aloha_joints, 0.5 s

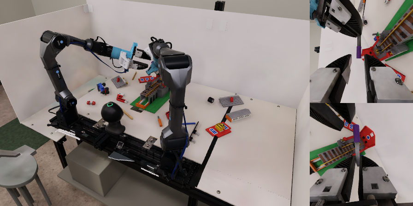R joints 40 93 -76 -21 41 -14, 380 -31 327, 61 23 -76, 76 -46 47, 12. L joints -13 86 -52 87 -37 26, 387 64 352, 58 -73 -36, -16 33 -93, 33. Camera -543 -509 840, 71 40 -57, 49 -87 0
[-0.218, 1.504, -0.905, 1.526, -0.647, 0.448, 0.36, 0.694, 1.622, -1.335, -0.359, 0.719, -0.242, 0.12]

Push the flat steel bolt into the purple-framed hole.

[-0.287, 1.563, -0.947, 1.472, -0.569, 0.473, 0.35, 0.694, 1.622, -1.335, -0.359, 0.719, -0.242, 0.00]
